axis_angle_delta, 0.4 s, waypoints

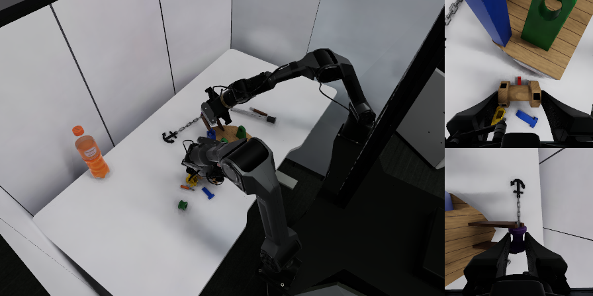R 469 -20 128, 62 1 -78, 77 -19 61, 24. L 346 153 41, 10 -37 -93, -96 -27 0, 80. Camera -38 620 937, 36 -51 -78, -82 -57 0

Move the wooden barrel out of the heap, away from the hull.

right position: 0.0 0.0 0.0; gripper: 1.3
left position: 0.0 0.0 0.0; gripper: 6.0
